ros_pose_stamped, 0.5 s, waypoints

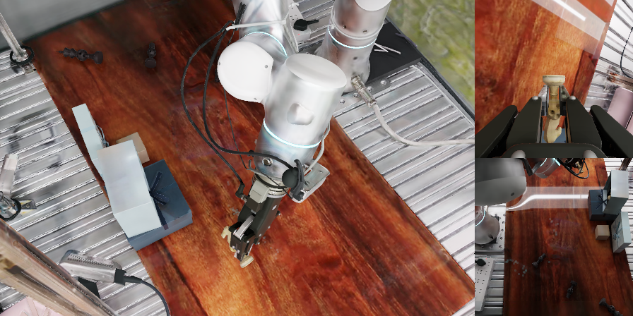R 492 346 103, 41 26 -88, 83 30 47, 14. Camera 637 550 1007, -23 -39 -89, -88 47 2
pose: {position: {x: 0.4918, y: 0.3458, z: 0.1030}, orientation: {x: 0.547, y: 0.799, z: 0.230, w: 0.097}}
gripper: {position: 0.0137}

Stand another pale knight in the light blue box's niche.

pose: {position: {x: 0.5229, y: 0.2237, z: 0.1317}, orientation: {x: 0.330, y: 0.866, z: 0.107, w: 0.360}}
gripper: {position: 0.0036}
